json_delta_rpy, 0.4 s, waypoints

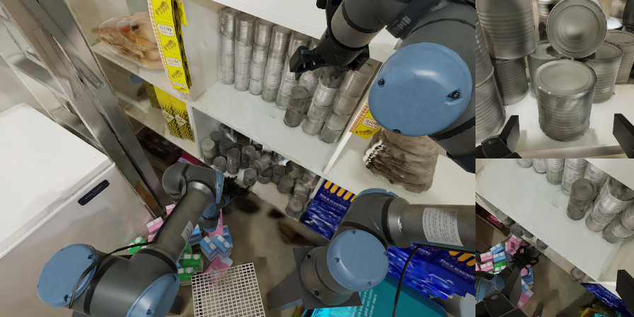R 371 -239 423, 47 -2 -88, 0 -100 3, 88. L 550 -123 -403, 69 -62 -38, -67 -74 0, 88. Camera -104 -16 767, 57 -6 -82, -5 -100 4

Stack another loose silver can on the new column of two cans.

{"left": {"position": {"x": 45.2, "y": -43.8, "z": -25.4}}}
